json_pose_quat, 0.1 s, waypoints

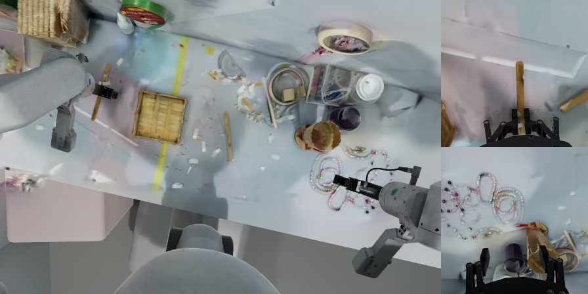R 245 -285 195, -2 -1 -100, 7 100 -2, 70. L 336 320 9, 1 1 -100, 10 99 1, 8. Camera 300 60 848, -5 -8 -100, 20 -98 6
{"right": {"position": [0.245, -0.285, 0.195], "rotation": [0.007, -0.035, -0.999, 0.007], "gripper": 0.070}, "left": {"position": [0.336, 0.320, 0.009], "rotation": [0.006, 0.051, 0.999, 0.003], "gripper": 0.008}}

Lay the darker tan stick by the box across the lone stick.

{"right": {"rotation": [0.009, -0.035, -0.999, 0.004], "gripper": 0.071}, "left": {"rotation": [0.004, 0.045, 0.999, 0.001], "gripper": 0.006}}
